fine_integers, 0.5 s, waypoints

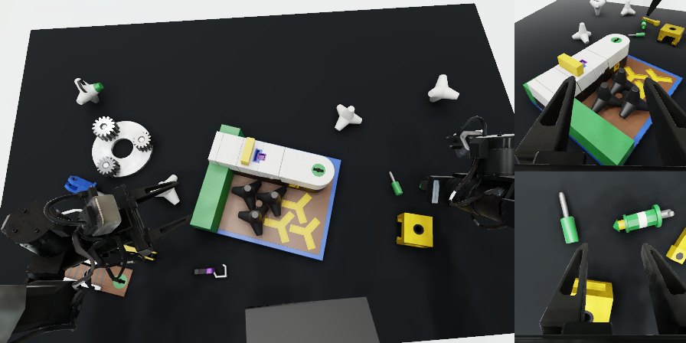R 369 -324 77, 41 -3 -91, -8 -100 0, 40. L 346 162 178, 37 -92 -10, -93 -37 -3, 53. Camera 230 41 677, 30 -2 -95, -7 -100 0
36861,-32395,7720,30535,-1268,6543,3961,34593,16179,17844,15595,-10871,14424,5277

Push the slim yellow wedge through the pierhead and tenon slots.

31966,-38572,5919,28546,-6955,7401,3373,34573,16180,17880,15616,-10817,14383,5336
